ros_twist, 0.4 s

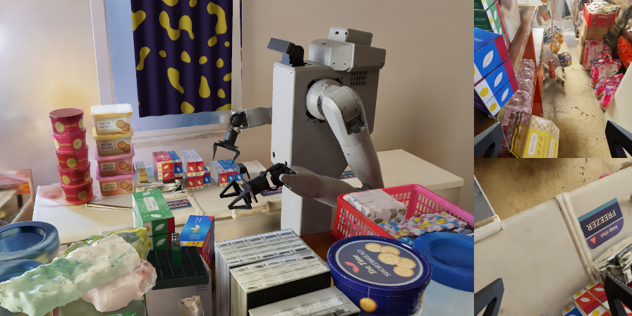R 256 -394 24, 41 18 -89, 86 -41 31, 89. L 451 240 123, 94 -2 -35, -2 -100 0, 89. Camera 926 1636 820, -32 -88 -34, -94 34 0

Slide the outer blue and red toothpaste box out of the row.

right_twist: {linear: {x: -0.073, y: -0.061, z: -0.034}, angular: {x: -0.18, y: 0.25, z: 0.25}}
right_gripper: {position: 0.089}
left_twist: {linear: {x: 0.000, y: 0.000, z: 0.000}, angular: {x: 0.00, y: 0.00, z: 0.00}}
left_gripper: {position: 0.089}
